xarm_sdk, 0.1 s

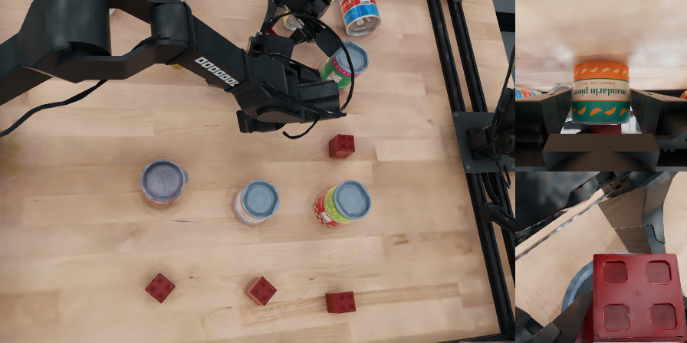R 166 -17 73, -43 54 -72, 78 63 0, 31. L 159 -13 30, 81 -16 -57, 19 98 -1, 61. Camera -232 206 697, 26 -27 -93, -9 -96 26
right.set_servo_cartesian([165.6, -17.0, 73.0, -179.9, -43.9, 128.6])
right.set_gripper_position(331)
left.set_servo_cartesian([159.1, -13.1, 30.4, -179.3, 55.6, 169.6])
left.set_gripper_position(646)

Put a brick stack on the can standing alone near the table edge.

right.set_servo_cartesian([165.6, -17.1, 66.2, -180.1, -43.9, 129.0])
right.set_gripper_position(170)
left.set_servo_cartesian([159.1, -13.4, 30.4, -179.2, 55.6, 169.6])
left.set_gripper_position(545)
